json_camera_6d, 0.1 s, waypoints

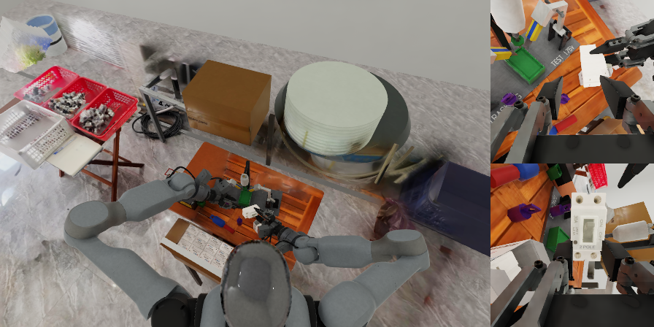R 46 218 1313, -63 -41 66, 1 -86 -51, 31. L -38 174 1274, 69 32 65, 44 53 -73, 47. Camera 1338, -2 -57 -82
{"right": {"position": [0.046, 0.218, 1.313], "rotation": [-0.777, 0.312, -0.547, 0.015, -0.860, -0.511], "gripper": 0.031}, "left": {"position": [-0.038, 0.174, 1.274], "rotation": [0.573, -0.788, -0.226, 0.440, 0.528, -0.726], "gripper": 0.047}}

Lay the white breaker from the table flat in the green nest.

{"right": {"position": [0.046, 0.217, 1.313], "rotation": [-0.777, 0.314, -0.545, 0.015, -0.857, -0.515], "gripper": 0.000}, "left": {"position": [-0.036, 0.183, 1.273], "rotation": [0.574, -0.788, -0.222, 0.440, 0.526, -0.728], "gripper": 0.048}}
